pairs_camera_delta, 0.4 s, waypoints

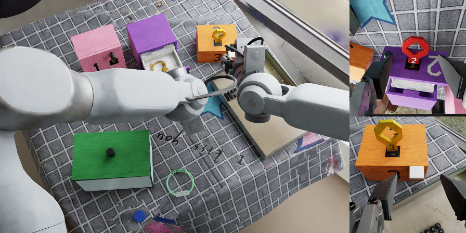R 177 -180 1042, -2 -45 89, 100 -3 1, 55. L 1 -71 992, -5 -11 99, -92 39 0, 60. Camera 987, 0 -40 -92

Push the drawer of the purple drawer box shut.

R: position x=+0 y=+0 z=+0 grip=+1 | L: position x=-2 y=-2 z=+37 rotation rx=+5.7 ry=-7.3 rz=+6.0 grip=+1
